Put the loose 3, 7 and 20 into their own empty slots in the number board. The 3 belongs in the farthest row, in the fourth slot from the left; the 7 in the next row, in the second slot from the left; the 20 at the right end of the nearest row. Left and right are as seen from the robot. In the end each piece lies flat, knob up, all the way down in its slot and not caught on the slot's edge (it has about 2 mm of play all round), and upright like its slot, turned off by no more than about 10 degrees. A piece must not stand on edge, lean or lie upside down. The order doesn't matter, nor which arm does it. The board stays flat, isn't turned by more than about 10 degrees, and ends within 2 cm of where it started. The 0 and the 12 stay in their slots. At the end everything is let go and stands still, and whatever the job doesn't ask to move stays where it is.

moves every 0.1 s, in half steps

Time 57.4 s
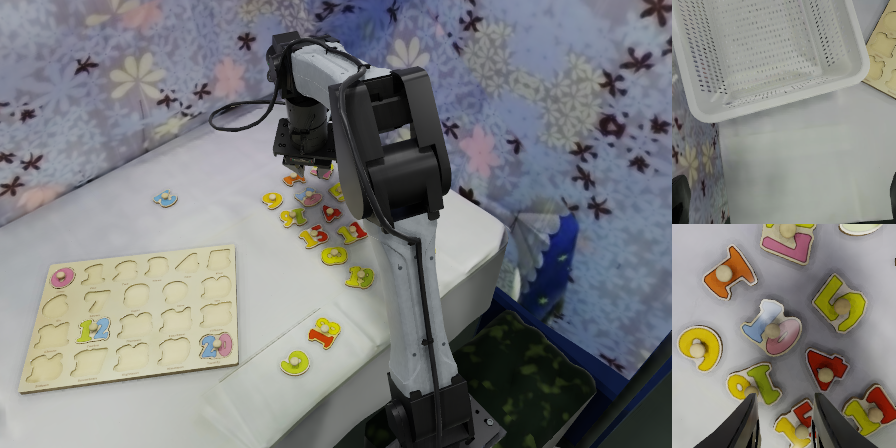C548 R491655422500597524599503487029 L386600289471588538579500561098

R532506554505482496500
R531504560507480497500
R534506569508478498500
R537510568508478498500
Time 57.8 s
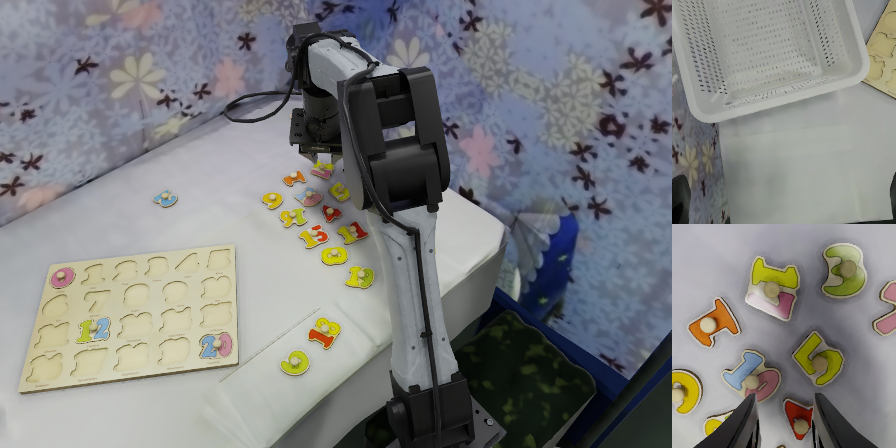C548 R496656431500596528600502494029 L386600289471588538579500561098

R533512561506480499500
R526512557506480499500
R522514552506480499500
R522514547504482500500
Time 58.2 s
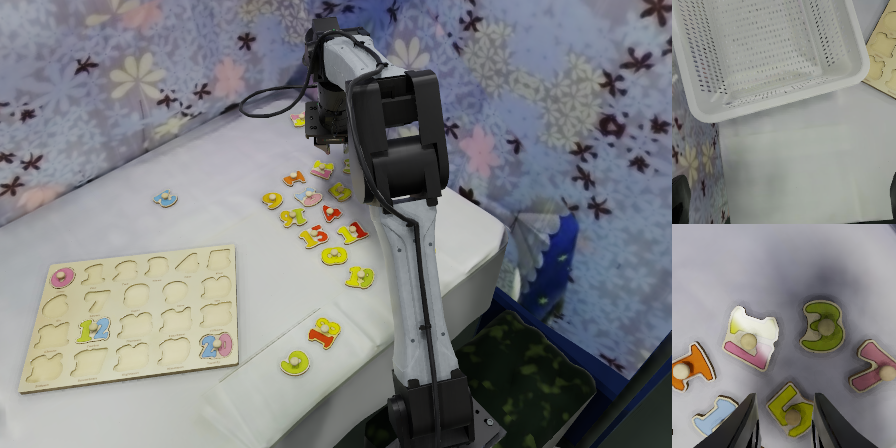C548 R501658441499595531600500502029 L386600289471588538579500561098

R515510533504486500500
R513512527503488502500
R512512526503488502500
R510512525503490502500
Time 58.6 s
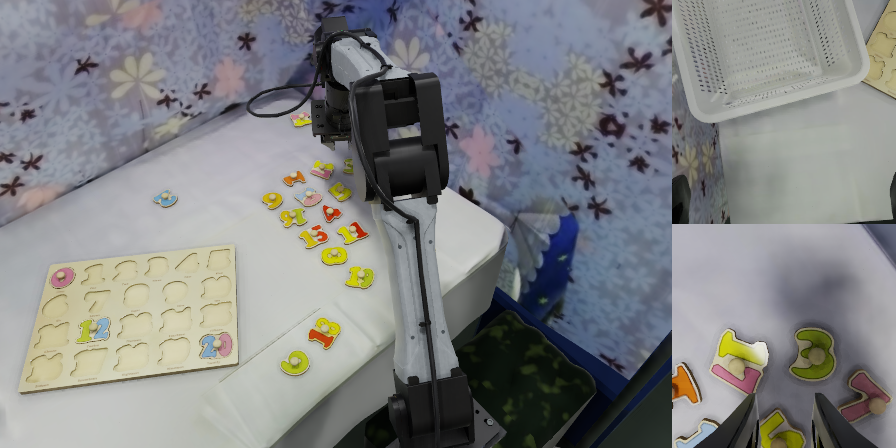C548 R503660445498594533600500507029 L386600289471588538579500561098

R510516521502492501500
R510514518502494501500
R509512520503494502500
R510514518502494504500
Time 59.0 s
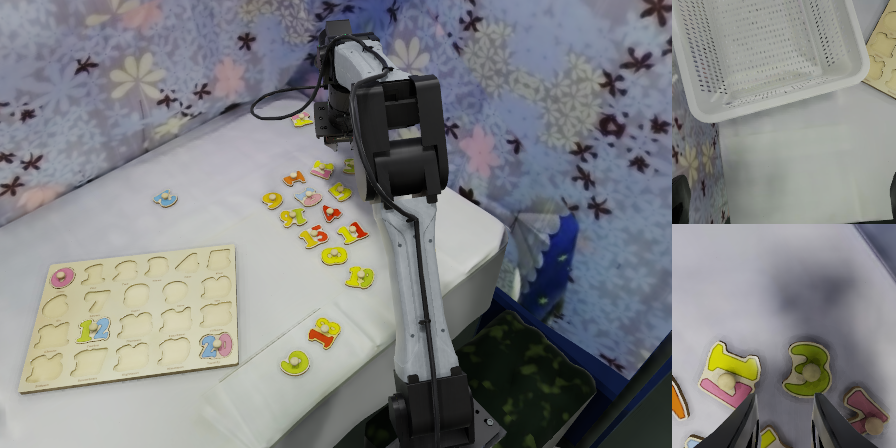C548 R504662448498594534600499509029 L386600289471588538579500561098

R509516515501494503500
R507514511
R504512509
R502508508
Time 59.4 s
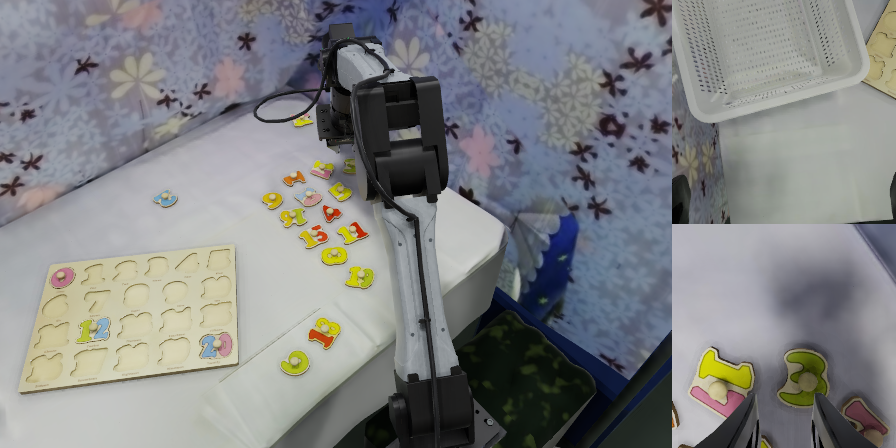C548 R505664448497594533599499510029 L386600289471588538579500561098

R503506507
R503506507
R504508505
R504506505
